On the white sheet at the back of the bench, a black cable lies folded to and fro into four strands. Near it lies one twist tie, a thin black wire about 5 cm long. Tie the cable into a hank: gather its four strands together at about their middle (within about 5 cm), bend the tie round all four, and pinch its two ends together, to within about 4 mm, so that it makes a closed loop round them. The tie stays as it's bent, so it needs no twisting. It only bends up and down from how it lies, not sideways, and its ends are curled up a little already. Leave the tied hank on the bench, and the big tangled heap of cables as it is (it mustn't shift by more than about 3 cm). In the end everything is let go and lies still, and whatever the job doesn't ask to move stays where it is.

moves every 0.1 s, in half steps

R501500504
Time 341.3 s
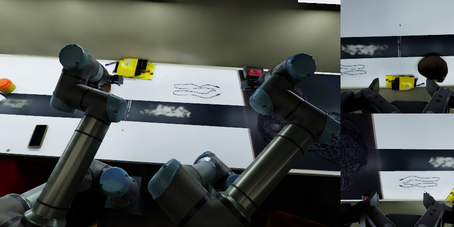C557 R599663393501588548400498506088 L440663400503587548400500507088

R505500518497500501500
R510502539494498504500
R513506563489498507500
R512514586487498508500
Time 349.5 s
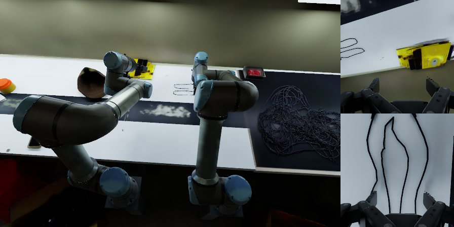C557 R552762474501600508495508400088 L461703468521573565405500532087

R501510498
R501508498
R501508498
R501508498
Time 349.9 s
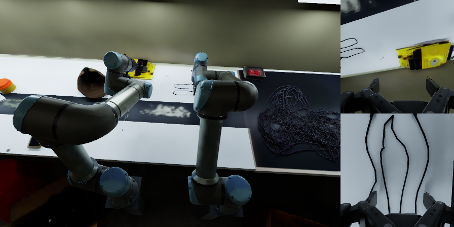C557 R552764474501600508495508400088 L461703468521573565405500532087

R500508500
R500508500
R500508500
R500506500
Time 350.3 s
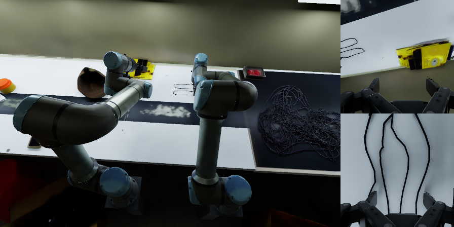C557 R552765474501600508495508400088 L461703468521573565405500532087

R501506498
R501506498
R501508498
R501508498
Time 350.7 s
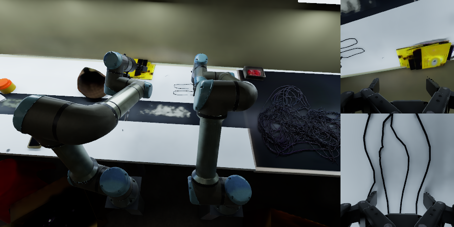C557 R552766474501600508495508400088 L461703468521573565405500532087

R501506498
R501504498
hold
hold
hold
hold
R500502500
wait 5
R500502500
R500504500
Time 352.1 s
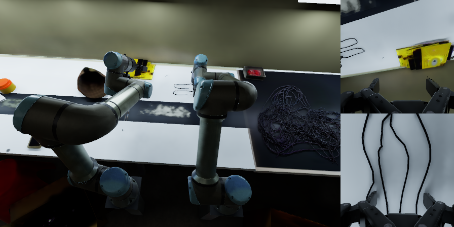C557 R552767474501600508495508400088 L461703468521573565405500532087

hold
hold
hold
hold
hold
R500502500
hold
hold
hold
hold
hold
R500502500
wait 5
R499500502
R499500508
R500500513
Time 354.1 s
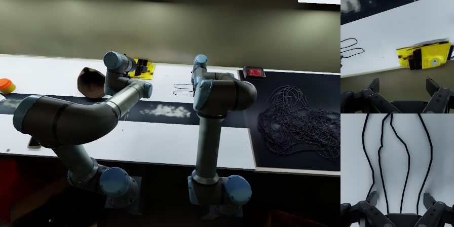C557 R552767475501600508495508400088 L461703468521573565405500532087

R501500515
R502500513
R500500513
R501500511
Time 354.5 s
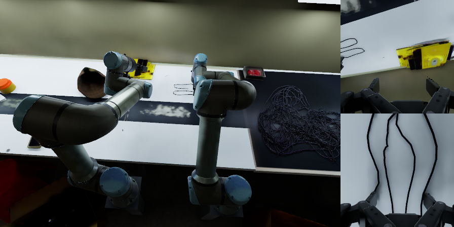C557 R552767477501600508495508400088 L461703468521573565405500532087

R501500511
R501500511
R501500509
R501500509
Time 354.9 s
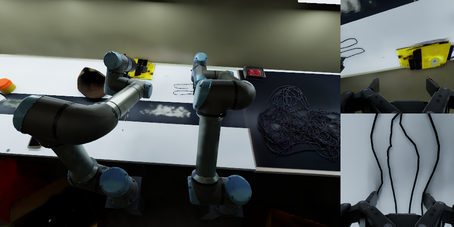C557 R552767479501600508495508400088 L461703468521573565405500532087

R500500506
R502500507
R501500504
R502500507
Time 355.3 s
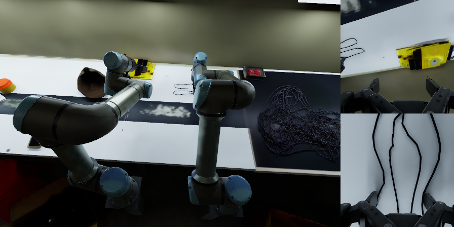C557 R552767480501600508495508400088 L461703468521573565405500532087

R502500507
R502500507
R502500507
R502500507
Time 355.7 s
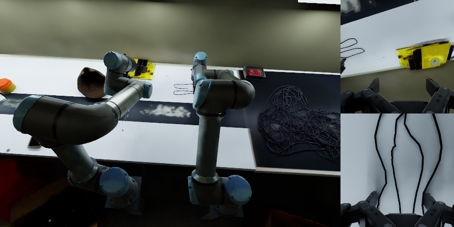C557 R553767481501600508494508400088 L461703468521573565405500532087

R502500507
R502500507
R502500507
R501500504
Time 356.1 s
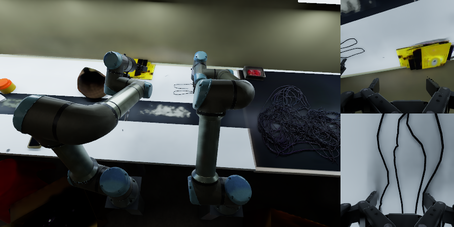C557 R553767482501600508494508400088 L461703468521573565405500532087

hold
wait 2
R502502501494500500500
R502504501489500501500
R502504501491500501500
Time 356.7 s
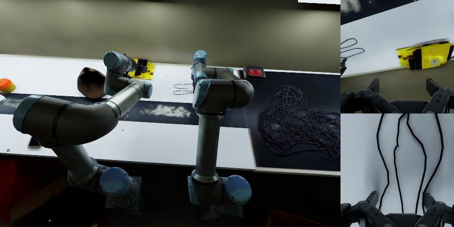C557 R553768482500600504494504400088 L461703468521573565405500532087

R502504501493500502500
R500504500491500501500
R500504500492500499500
hold
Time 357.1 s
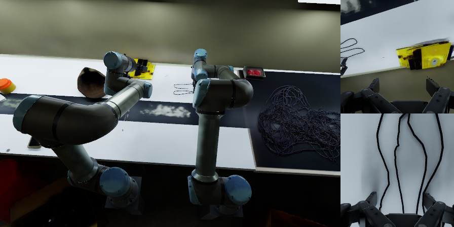C557 R553768482500600500494500400088 L461703468521573565405500532087

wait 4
R500504500
R500504500
R500504500
R500500500
hold
hold
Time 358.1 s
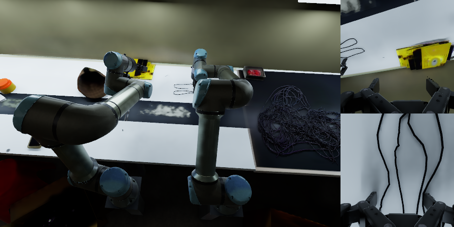C557 R553768482500600500494500400088 L461703468521573565405500532087

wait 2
R500498500
R500494500
R500492500
R500490500
R500490500
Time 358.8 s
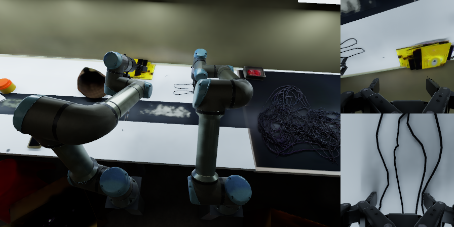C557 R553768481500600499494499400088 L461703468521573565405500532087

R499488502
R501488503502500501494
R501488503502500501494
R499488502502500501489
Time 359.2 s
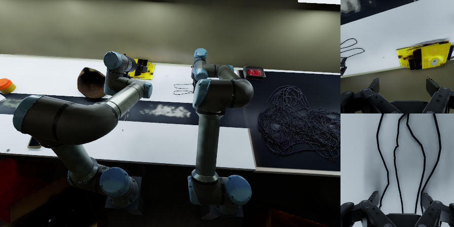C557 R553767481500600500494500400082 L461703468521573565405500532087

R501490503500500500494
R499490502500500500490
R501490503500500500494
R501492503503500499489
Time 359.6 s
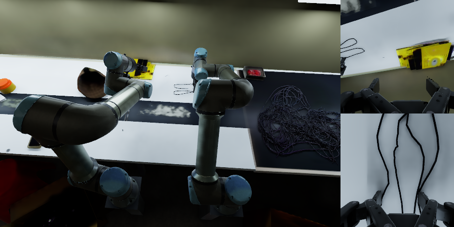C557 R553766481500600499494499400072 L461703468521573565405500532087

R501490503503500499493
R501490504503500499489
R499492502500500500494
R499492502500500500489
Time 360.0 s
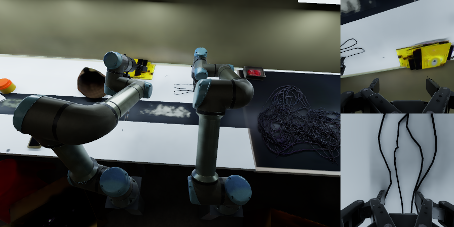C557 R553766481500600500494500400061 L461703468521573565405500532087

R499492502500500500493
R499492502502500501486
R499494504502500501491
R499494502502500501484
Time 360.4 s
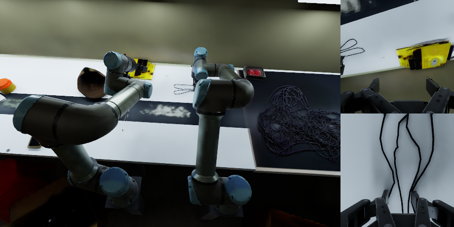C557 R553765481500600500494500400047 L461703468521573565405500532087

R499496502500500500492
R499496502500500500480
R499498502500500500487
R500494500500500500488
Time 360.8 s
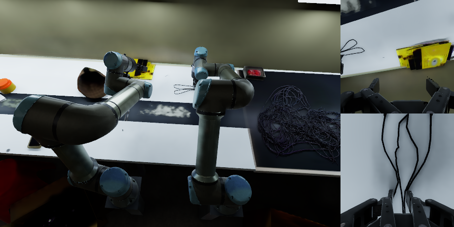C557 R553764481500600500494500400028 L461703468521573565405500532087

R500496500
R499492496
R500492500
R500492500
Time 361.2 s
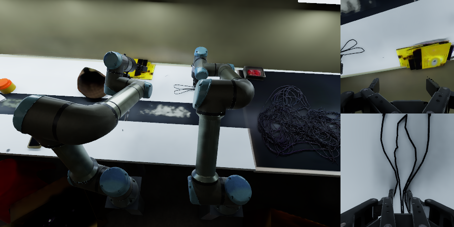C557 R553764481500600499494499400027 L461703468521573565405500532087

R499494502
R499494502
R499494502
R499494502
R499494502502500501493
R499494502502500501493
R499496502500500500493
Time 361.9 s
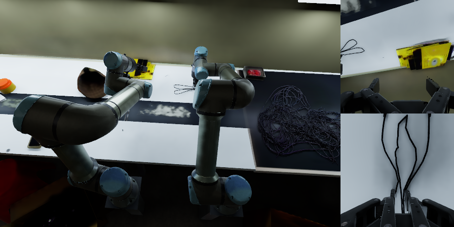C557 R553763481500600500494500400020 L461703468521573565405500532087

hold
hold
R501504498
R501504498
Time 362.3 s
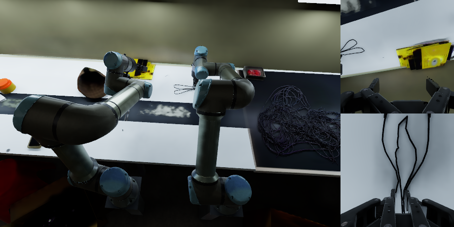C557 R553763481500600500494500400020 L461703468521573565405500532087

hold
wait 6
R500502500
R500504500
R500506500
